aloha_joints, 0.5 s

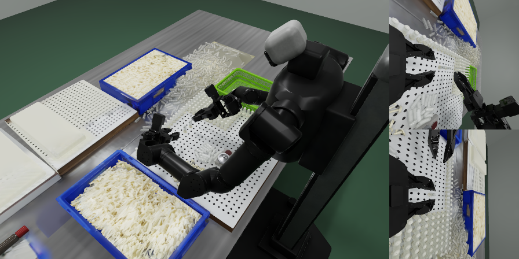R joints -11 -19 35 -114 -53 44 -51, 491 -47 89, 76 11 -64, 11 -99 -4, 29. L joints -26 25 -18 -70 0 5 -73, 510 104 85, 14 -86 -50, -99 -16 0, 35. Camera -124 772 1075, 41 -55 -73, -80 -60 0
[-0.454, 0.432, -0.316, -1.213, -0.004, 0.085, -1.272, 0.38, -0.190, -0.330, 0.614, -1.993, -0.920, 0.774, -0.887, 0.32]

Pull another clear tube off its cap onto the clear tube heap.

[-0.454, 0.432, -0.316, -1.213, -0.004, 0.085, -1.272, 0.39, -0.258, -0.296, 0.731, -1.941, -0.838, 0.780, -0.830, 0.32]
